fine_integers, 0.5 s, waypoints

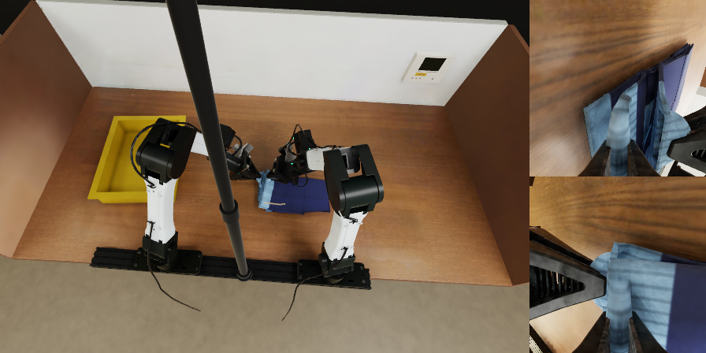R 314 -46 56, 10 68 -72, -4 -72 -69, 11. L 323 1 35, -9 -82 -56, 5 -57 82, 11. Camera -192 -47 912, 51 2 -86, 7 -100 2
31366,-4637,5637,-23810,987,-996,1137,32277,71,3505,21706,52,-1296,1142

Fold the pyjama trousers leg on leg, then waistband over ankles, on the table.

31397,-4628,5651,-23807,954,-1023,0,32493,71,3607,21723,-97,-1120,0
